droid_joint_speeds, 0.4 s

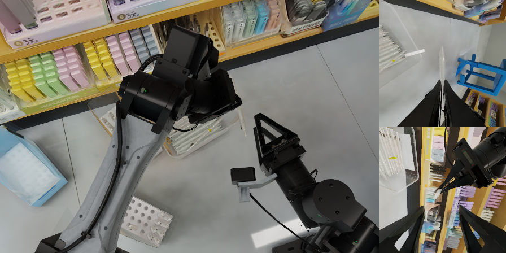R joints 30 34 22 5 21 -96, 275 -185 252, 98 15 -10, 8 16 98, 65. L joints -42 131 141 -66 34 -47, 342 -158 247, -3 -73 -68, -8 -68 73, 8. Camera 150 -3 792, 30 -10 -95, -30 -95 0

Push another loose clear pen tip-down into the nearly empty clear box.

[0.00, 0.00, 0.00, 0.00, 0.00, 0.00, 0.34, -0.04, 0.07, 0.09, 0.03, 0.02, -0.14, 1.00]
